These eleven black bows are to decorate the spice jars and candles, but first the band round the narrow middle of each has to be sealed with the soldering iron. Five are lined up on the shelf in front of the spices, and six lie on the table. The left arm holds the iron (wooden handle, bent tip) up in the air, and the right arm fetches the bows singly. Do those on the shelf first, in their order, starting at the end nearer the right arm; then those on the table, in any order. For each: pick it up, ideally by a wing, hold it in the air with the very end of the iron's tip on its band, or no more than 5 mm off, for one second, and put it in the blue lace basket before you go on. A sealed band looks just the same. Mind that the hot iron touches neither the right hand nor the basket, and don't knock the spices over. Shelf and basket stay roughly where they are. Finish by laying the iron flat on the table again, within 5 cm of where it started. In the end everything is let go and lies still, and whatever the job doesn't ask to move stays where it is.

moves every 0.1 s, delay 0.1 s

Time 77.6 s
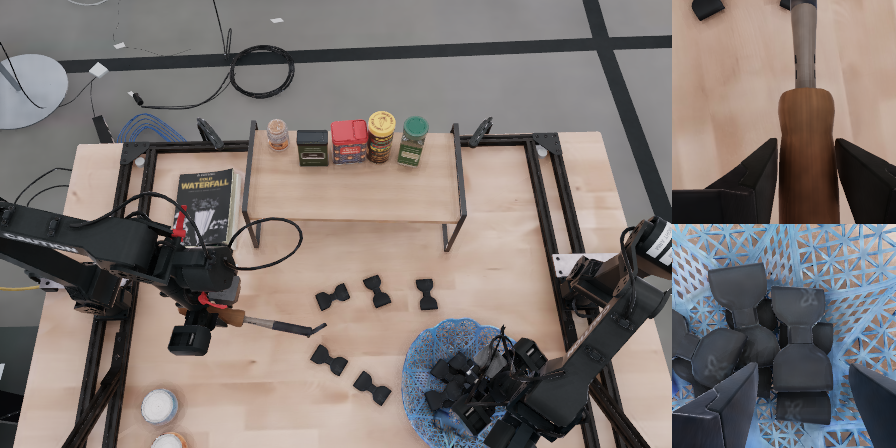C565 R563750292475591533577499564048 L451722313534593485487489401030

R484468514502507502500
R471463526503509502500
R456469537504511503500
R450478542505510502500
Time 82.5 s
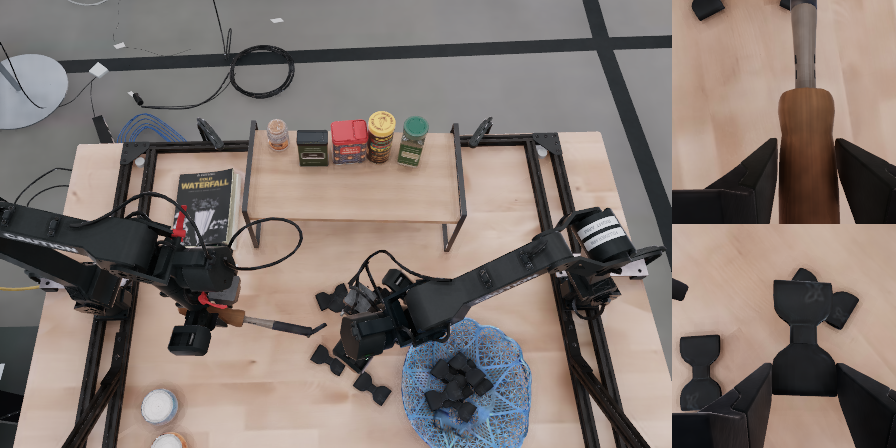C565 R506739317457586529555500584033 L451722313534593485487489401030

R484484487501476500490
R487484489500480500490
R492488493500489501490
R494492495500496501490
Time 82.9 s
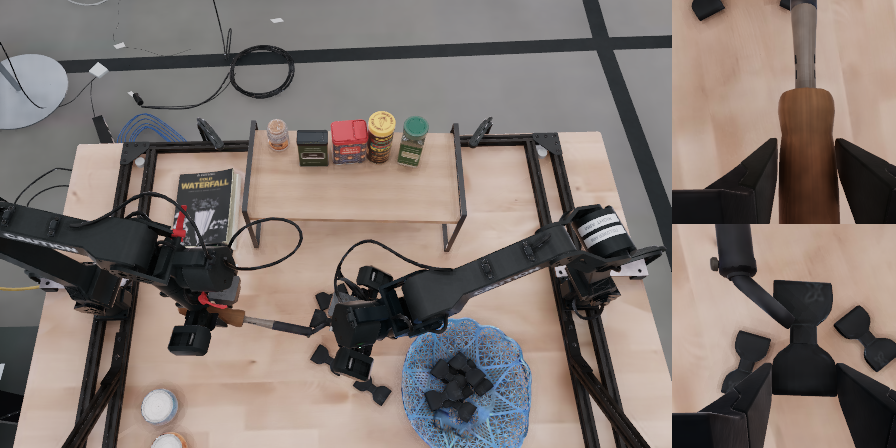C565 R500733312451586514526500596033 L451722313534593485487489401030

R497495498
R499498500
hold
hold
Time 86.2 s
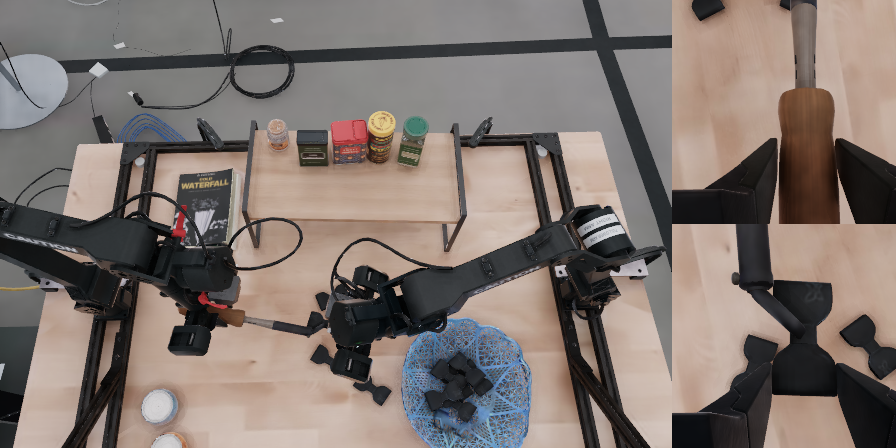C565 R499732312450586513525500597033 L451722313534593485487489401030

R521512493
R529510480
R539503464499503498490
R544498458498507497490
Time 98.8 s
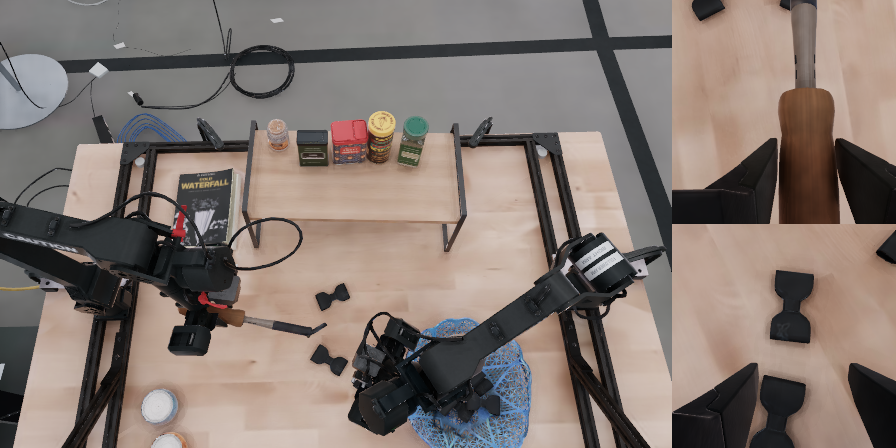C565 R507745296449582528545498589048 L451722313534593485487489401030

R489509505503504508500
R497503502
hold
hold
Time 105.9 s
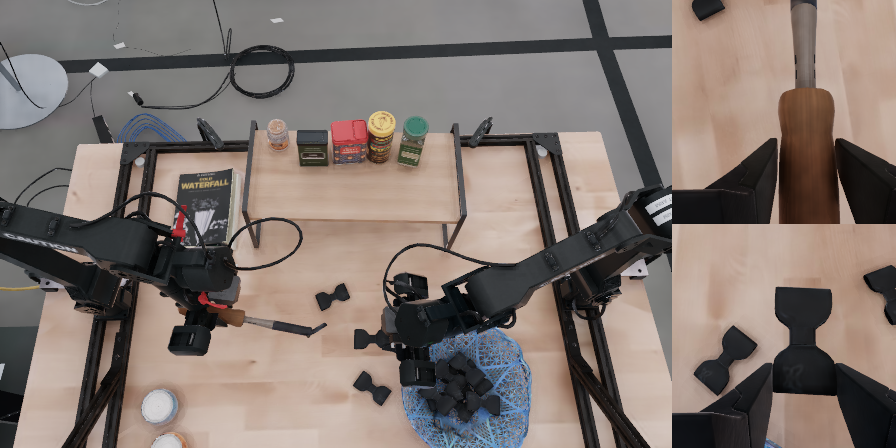C565 R523732305446584499499500600032 L451722313534593485487489401030

R561504477
R561509479
R556519482
R550527485
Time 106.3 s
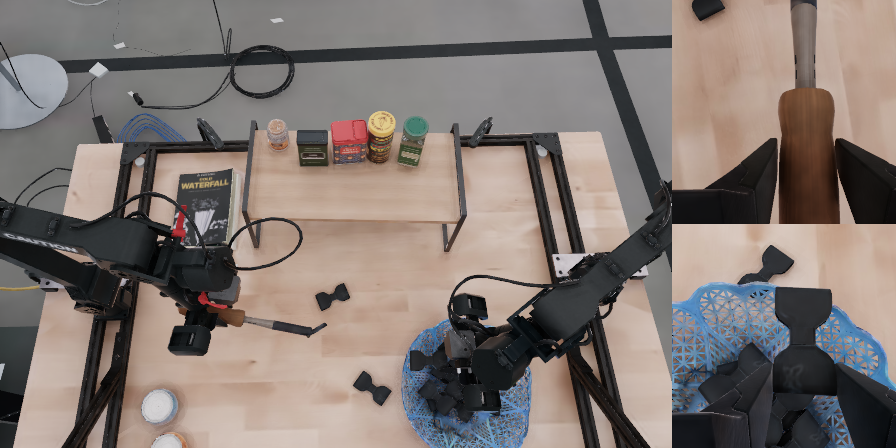C565 R547734296446584500499500600032 L451722313534593485487489401030

R533532492
R519533495
R506525498
R501518500
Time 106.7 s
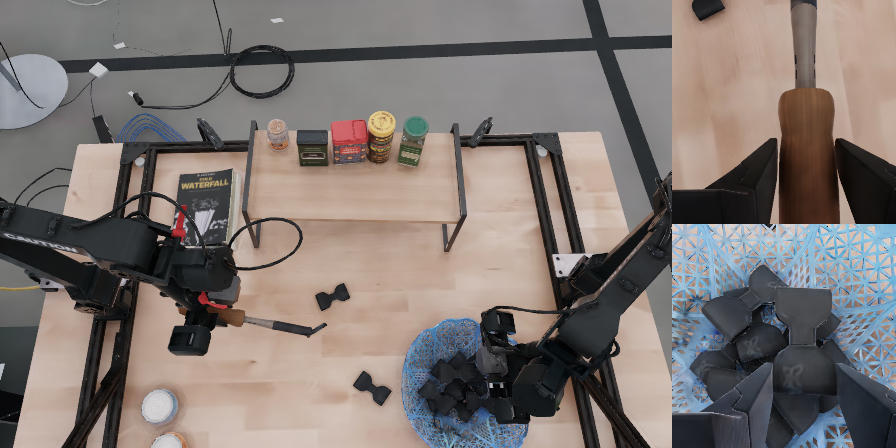C565 R559746293445584500499499600032 L451722313534593485487489401030

R499509500500500499517
R500505500500500499517
R500502500500500500513
hold
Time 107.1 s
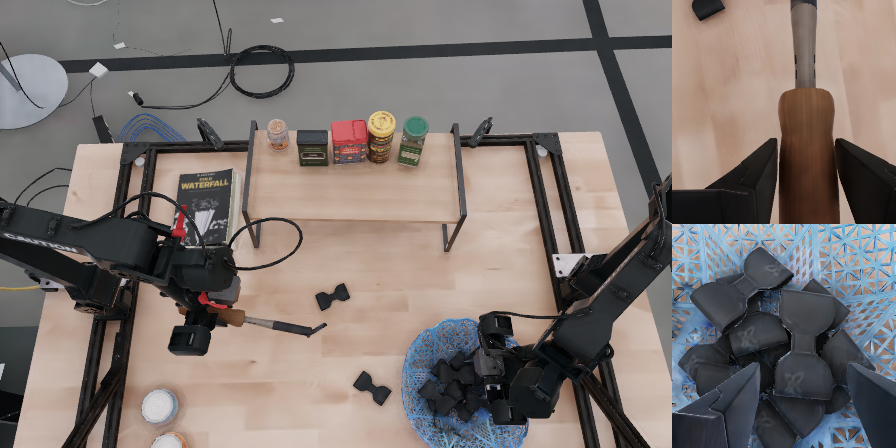C565 R559749293446584500500500600047 L451722313534593485487489401030

hold
hold
hold
R499490501500499500500
R498480501
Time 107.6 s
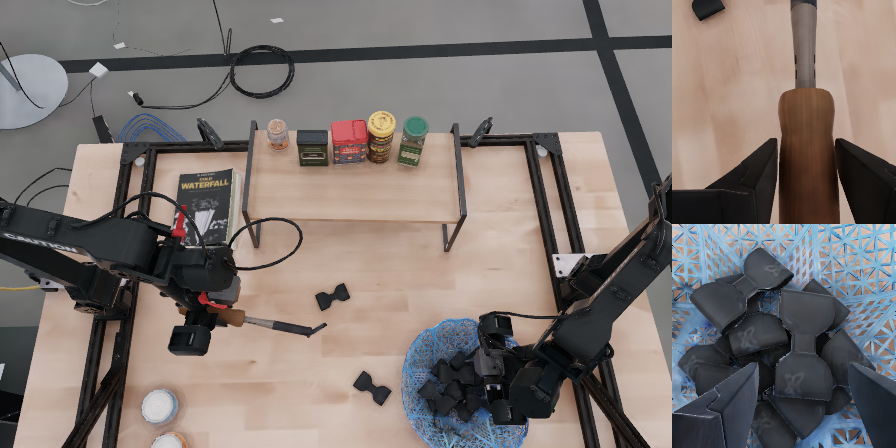C565 R559749293445584500500500600047 L451722313534593485487489401030

R484470511500496500500
R471467521500493499500
R457473532501491499500
R450481537501490500500
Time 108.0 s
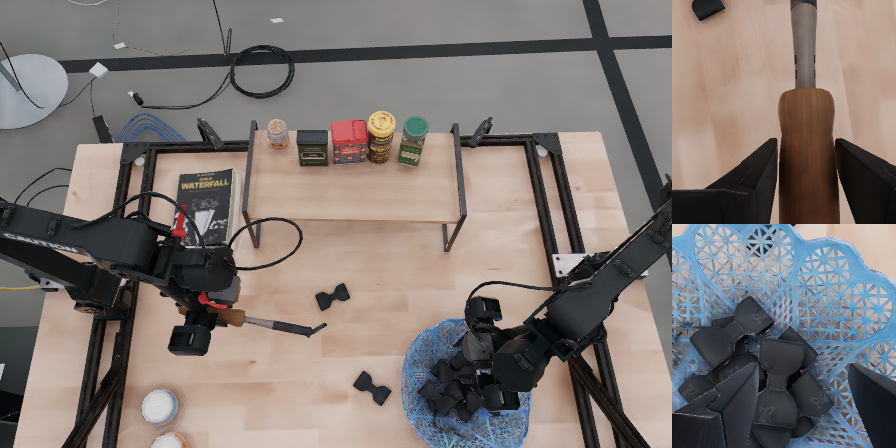C565 R550738299447585496493500600047 L451722313534593485487489401030

R446492542501490500500
R446498542501489500500
R449508542500489499500
R450515544500490499500
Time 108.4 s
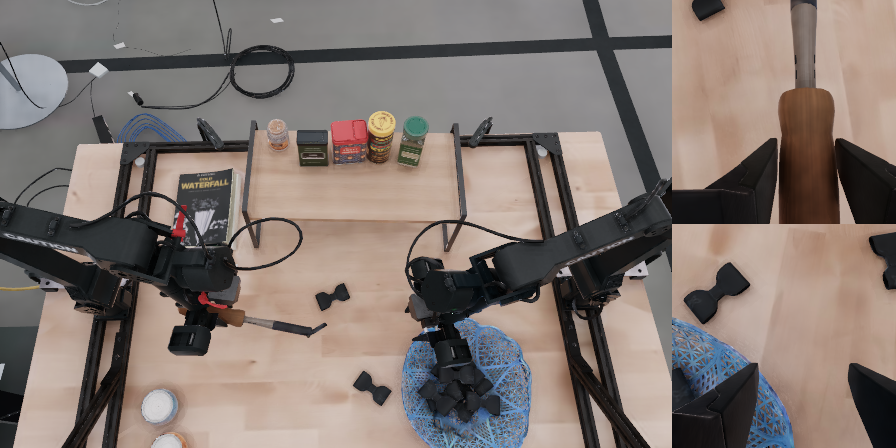C565 R532735313448585490482500598047 L451722313534593485487489401030

R457523539500490500500
R463528531500490500500
R474526518500491500500
R482519509501492500500
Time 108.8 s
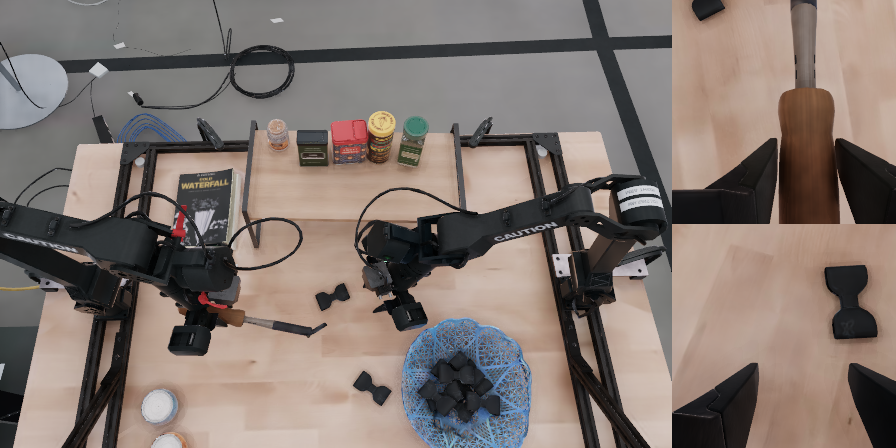C565 R513745329451585481467502594047 L451722313534593485487489401030

R492509503501495500500
R497502501
hold
hold
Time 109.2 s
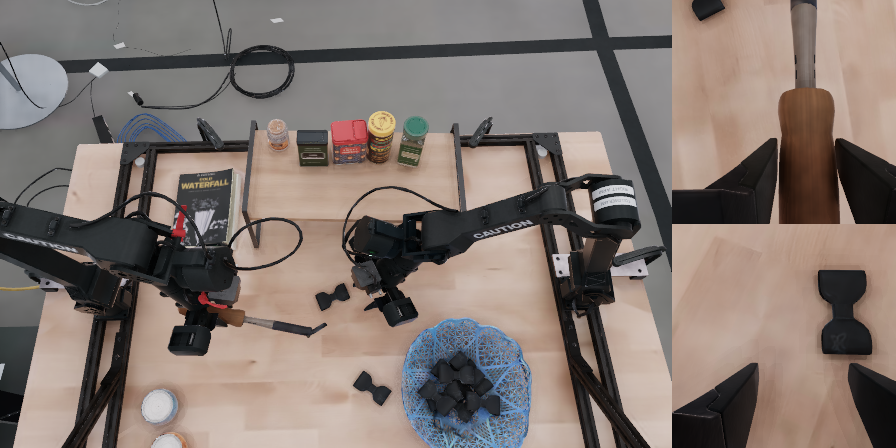C565 R510749331453586479461501592047 L451722313534593485487489401030

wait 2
R492505506
R483510513
R478514516
R478514513
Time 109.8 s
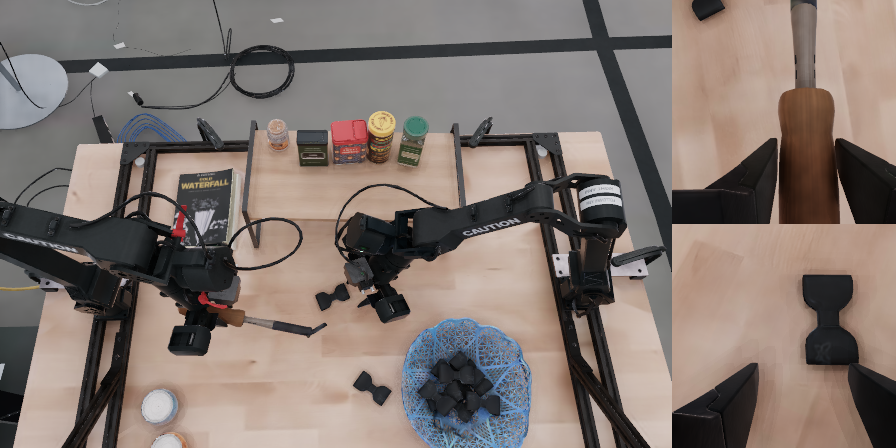C565 R506752334453586479462502593047 L451722313534593485487489401030

R486514507
R493513501
R498507499500499500474
R500503499500499500474
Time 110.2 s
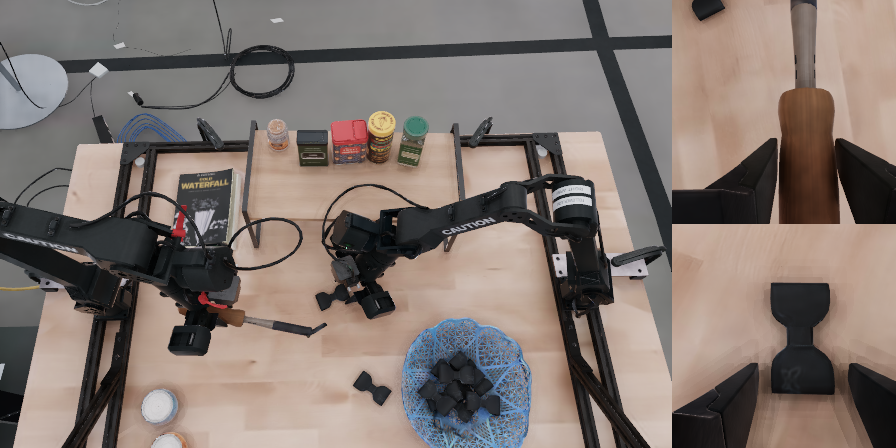C565 R501757336453585479462502592043 L451722313534593485487489401030

R500500500500500500483
R500500500500500500490
R500500501500500500490
R500500500500500500490
hold
R502491500
R503482501
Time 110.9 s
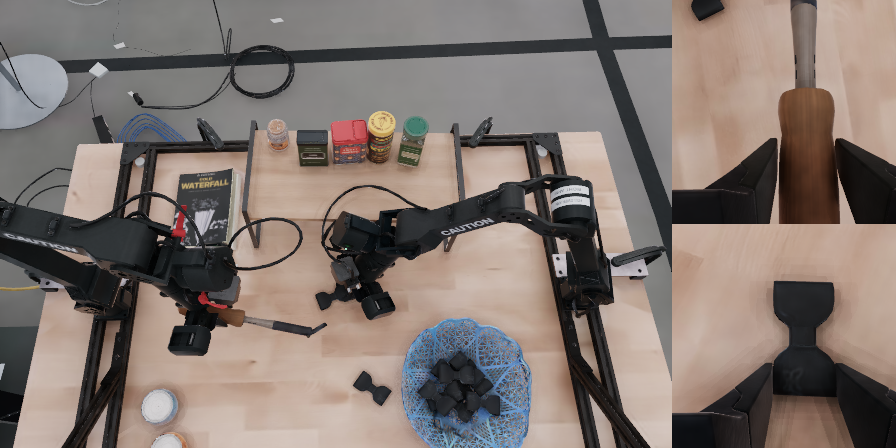C565 R501757336453586478461502592032 L451722313534593485487489401030

R507483485500502500490
R511491469500504500490
R510483458499514500490
R507469457499523500490
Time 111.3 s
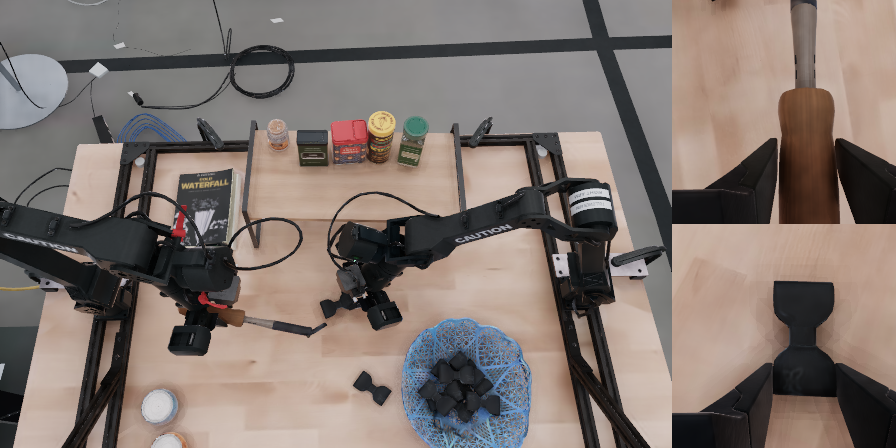C565 R504751328452586481465502594032 L451722313534593485487489401030

R497462466499531500490
R491465473499532500490
R487469484499531501490
R488476488500529500490
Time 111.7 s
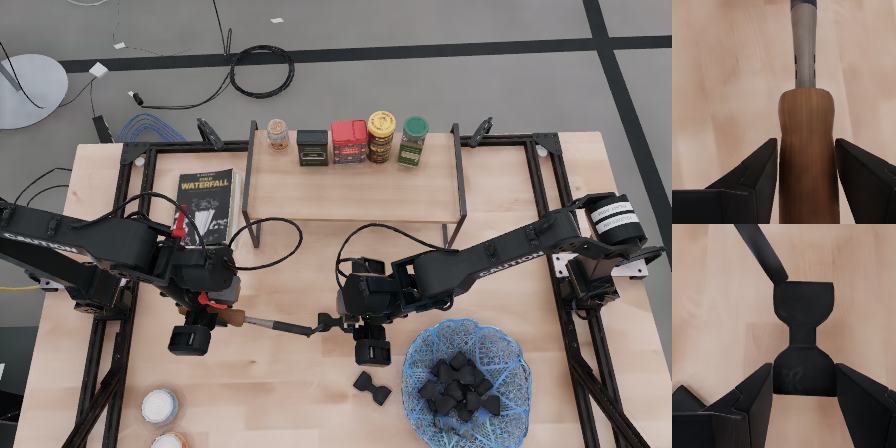C565 R502737315448586502505501600032 L451722313534593485487489401030

R491484492500517500490
R493488495500506500490
R496495498
R499498500
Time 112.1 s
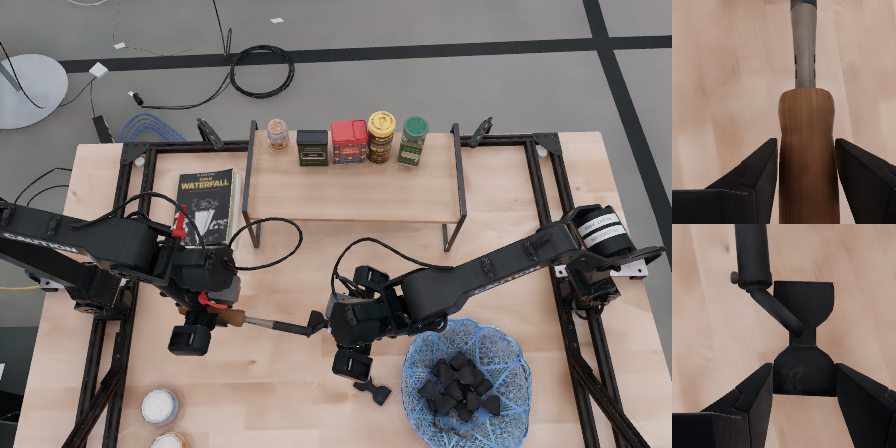C565 R499732312450586513525500597032 L451722313534593485487489401030

R500501500
hold
hold
hold
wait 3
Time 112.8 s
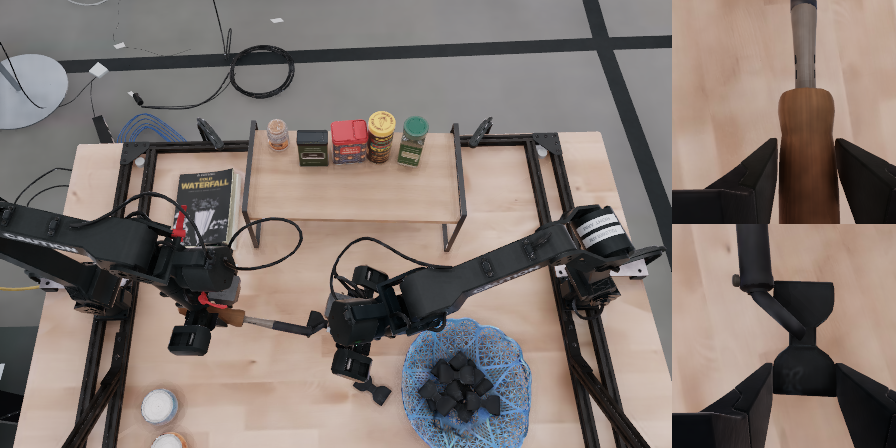C565 R499731312450586512525500597032 L451722313534593485487489401030

hold
hold
hold
hold
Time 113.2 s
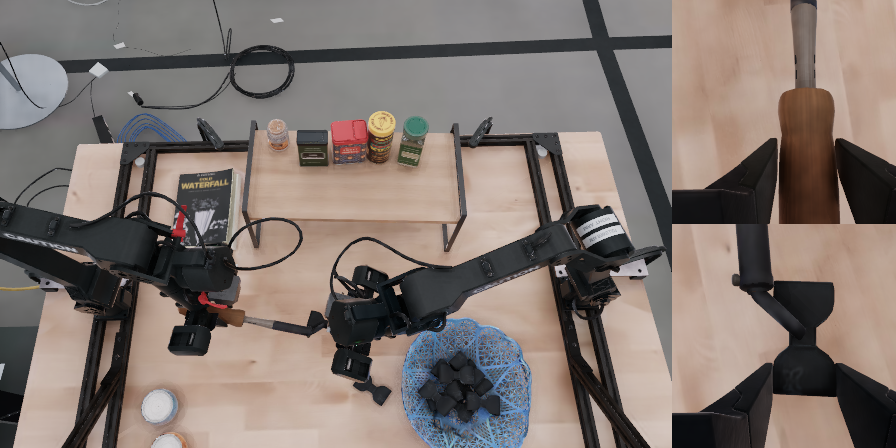C565 R499731312450586512525500597032 L451722313534593485487489401030

hold
hold
hold
hold
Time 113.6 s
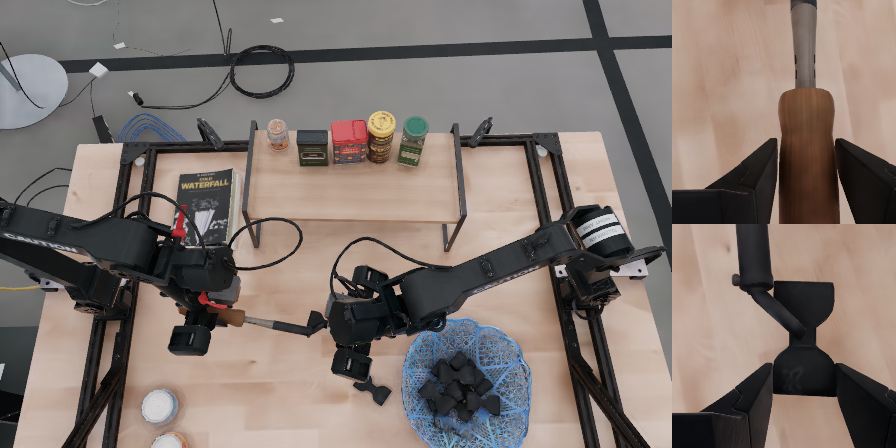C565 R499731312450586512525500597032 L451722313534593485487489401030

R506505504500497500490
R513511508501493499490
R529514500501485498490
R542512490501480497490
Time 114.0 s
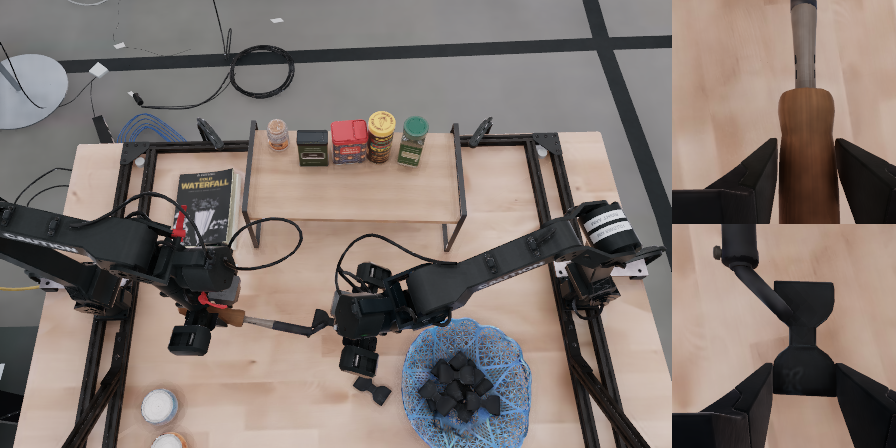C565 R503734314450586510518499598032 L451722313534593485487489401030

R552504473501475497490
R556497462501474496490
R559494456501473496490
R559494457502472496490
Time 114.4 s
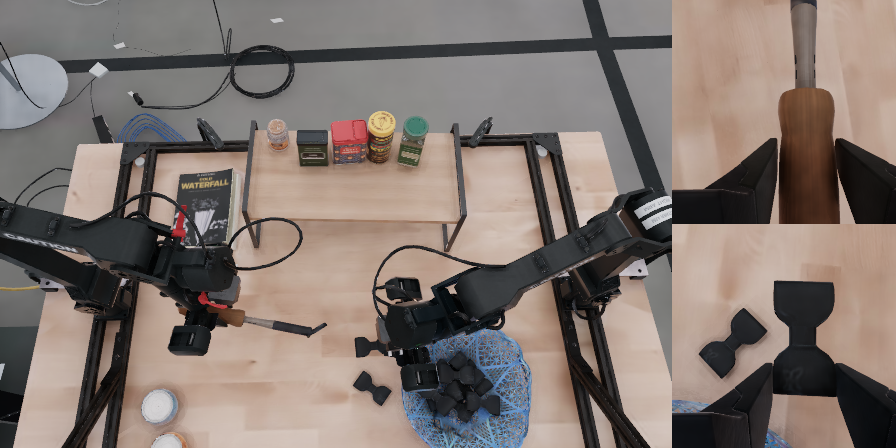C565 R523734302453588494485499599032 L451722313534593485487489401030

R561500459502472497490
R562504463501472497490
R561516471501474496490
R559525477501475496490
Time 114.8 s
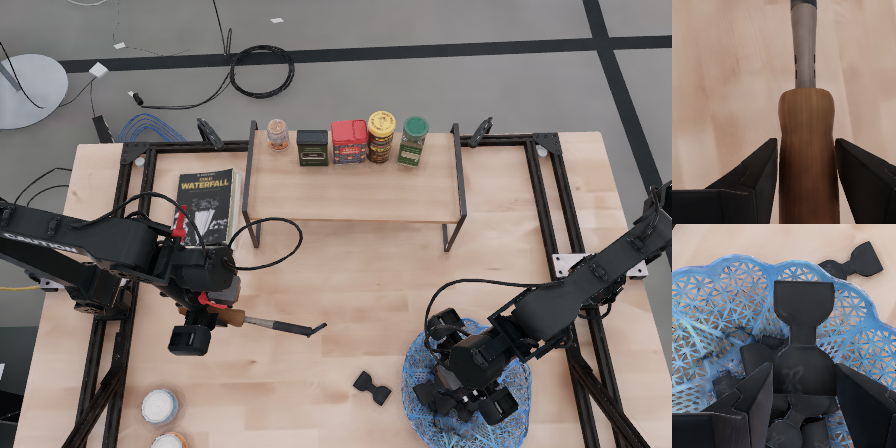C565 R547734287463590479448499586032 L451722313534593485487489401030

R543533487501478497490
R527536493501480498490
R511529498501489498490
R504521498500496499490
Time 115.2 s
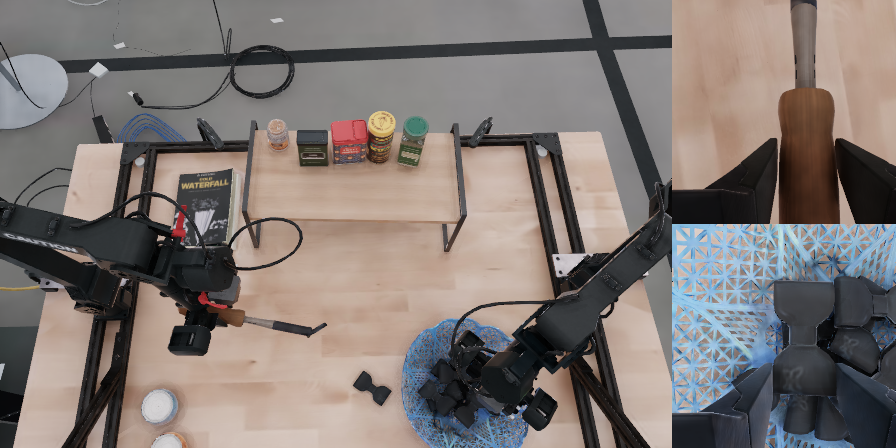C565 R562746283474592471426500567032 L451722313534593485487489401030

R500510499499500500517
R501506500500500500517
R501502500500500500513
hold
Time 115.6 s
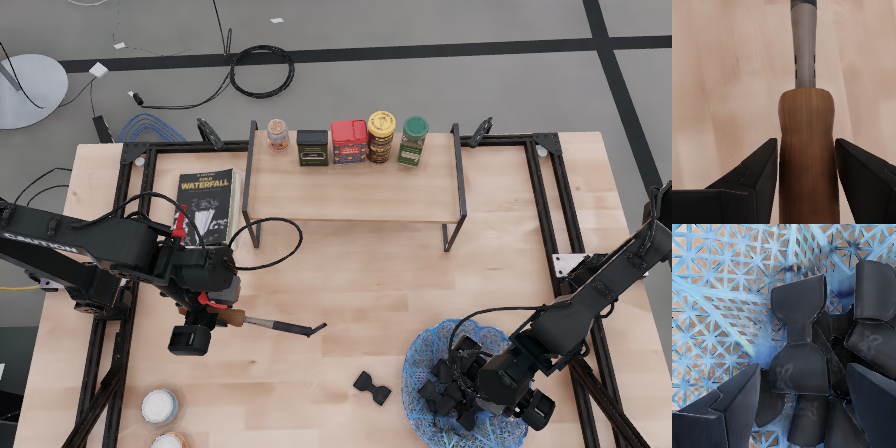C565 R563750282475592470424501565046 L451722313534593485487489401030

hold
hold
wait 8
R500494500502496500500
R499487500503492500500
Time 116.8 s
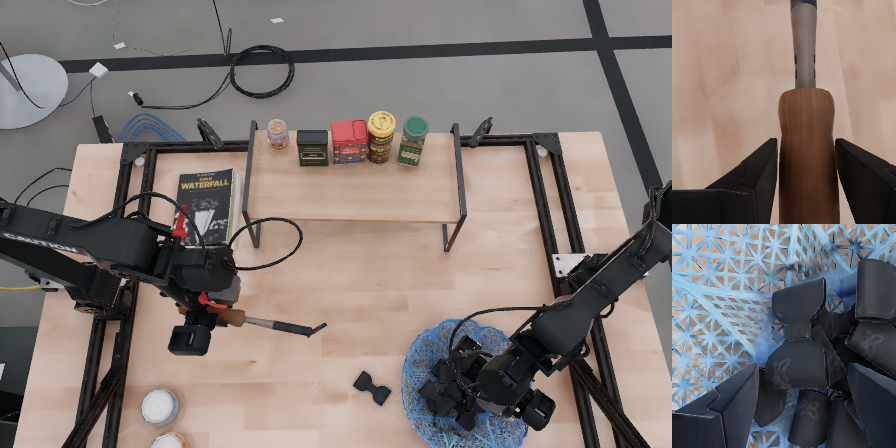C565 R563750282475592470424501565047 L451722313534593485487489401030

R485480501505483501500
R472477503507475501500
R458476505509470502500
R452478506509468502500
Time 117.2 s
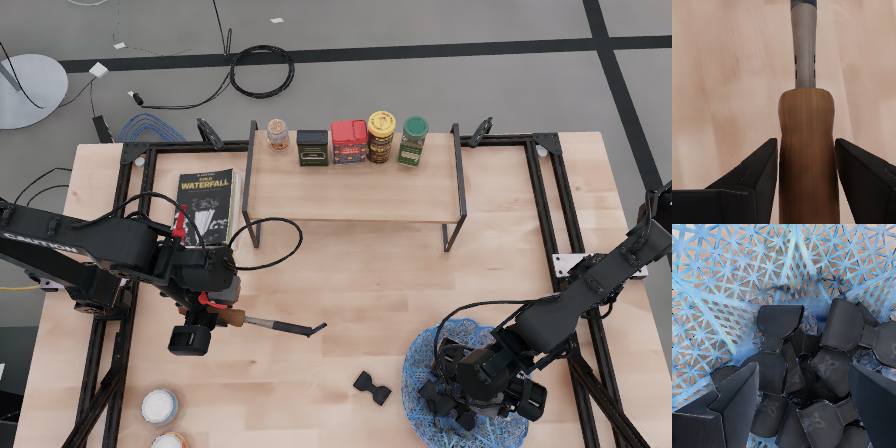C565 R555743283482594471410497543047 L451722313534593485487489401030

R448482508510466502500
R448484509511464502500
R446487512511464502500
R446490514511464502500
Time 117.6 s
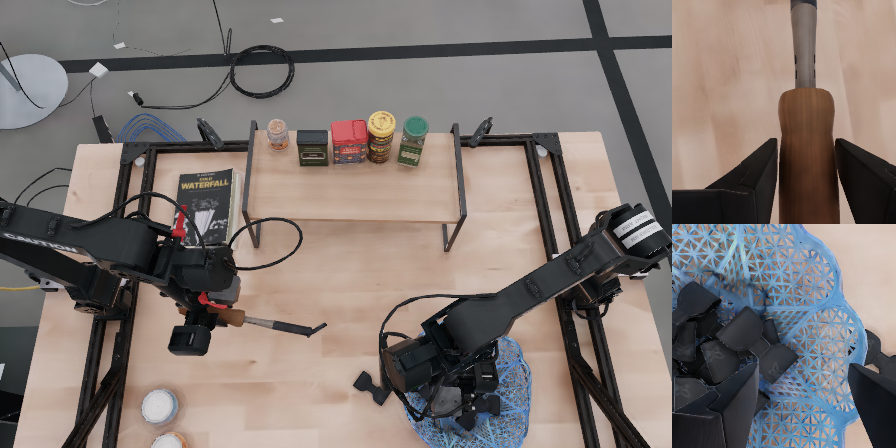C565 R534736286493597477400492496047 L451722313534593485487489401030

R449500515510465502500
R452508516511465502500
R462519514510467501500
R471525511510468501500
